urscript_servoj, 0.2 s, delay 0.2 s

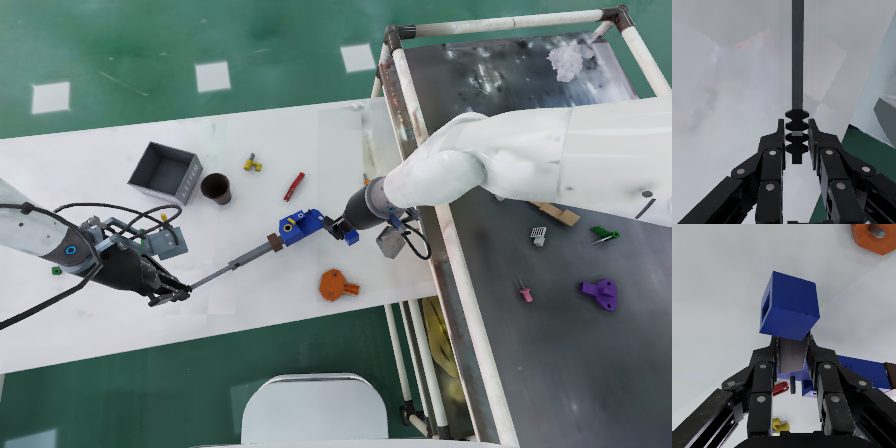R joints 99 -70 -112 74 76 39 103, 376 -40 76, 10 29 -95, -75 65 12, 23. L joints -78 39 78 -66 85 63 -36, 227 293 73, -15 -27 -95, -83 -49 27, 18. Camera 138 0 809, 32 -6 -95, -2 -100 5
servoj([1.7224, -1.2274, -1.9618, 1.2842, 1.3327, 0.6752, 1.7930]) # right
rq_move(196) # right
servoj([-1.3585, 0.6727, 1.3591, -1.1478, 1.4863, 1.0936, -0.6332]) # left
rq_move(206) # left

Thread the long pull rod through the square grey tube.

rq_move(255) # right
servoj([-1.4077, 0.7685, 1.3800, -1.1498, 1.5357, 1.1101, -0.7433]) # left
rq_move(255) # left
